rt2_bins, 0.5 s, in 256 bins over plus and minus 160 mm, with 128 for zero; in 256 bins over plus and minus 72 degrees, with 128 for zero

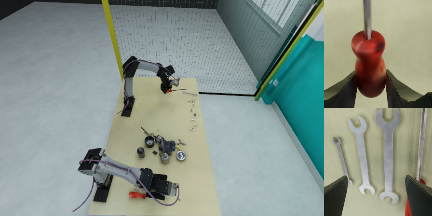R 312 -312 77, 27 19 -94, -6 -97 -22, 68. L 313 468 70, 37 -6 -93, -12 -99 2, 32. Camera 371 -534 1057, -6 63 -77, 100 10 1

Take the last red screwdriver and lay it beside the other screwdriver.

0 170 180 163 157 104 130 55 186 44 159 100 101 124 255
